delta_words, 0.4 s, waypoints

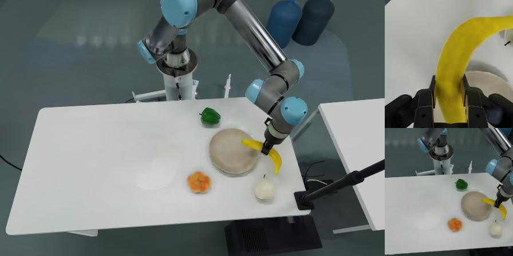R 319 878 384, 0 100 0, -54 0 -84, 34. Camera 970, 2 88 48, 100 -2 0

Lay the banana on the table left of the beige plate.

R right 78 down 38 near 20 cw 23 close 34
